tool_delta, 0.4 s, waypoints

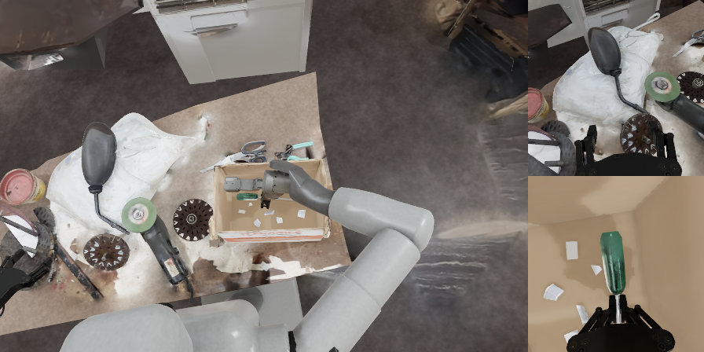R -73 1033 189, -22 97 3, 9 -1 100, 5. L -643 779 -6, 19 58 80, 97 2 -25, 72. Camera 1054, -7 97 25, 100 7 0

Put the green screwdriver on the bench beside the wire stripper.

R524497349494500496495
